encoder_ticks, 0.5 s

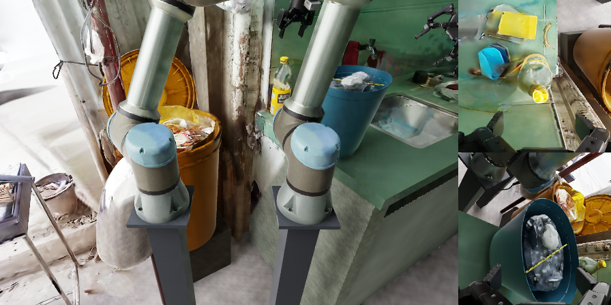R joints 7 -78 73 -43 -73 -47, 259 -550 374, 21 67 -71, 59 49 64, 87. L joints 38 -63 57 -89 -74 -75, 596 -226 347, 26 12 -96, -41 91 0, 87. Camera -565 2 576, 83 1 -56, 1 -100 0
2129,1156,2877,1555,1218,1517,87,2481,1334,2694,1037,1207,1196,87

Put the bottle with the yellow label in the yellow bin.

2129,1155,2877,1554,1217,1517,87,2497,1346,2762,952,1212,1205,87
